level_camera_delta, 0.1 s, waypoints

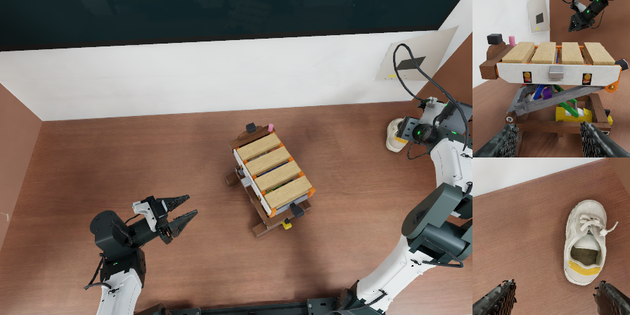R 567 681 487, 20 68 71, 96 2 -29, 52. L -127 625 203, 85 4 53, 53 0 -85, 43. Camera 865, -1 88 48, 100 1 0

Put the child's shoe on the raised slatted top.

R551542516502502499499 L500501499500500500499
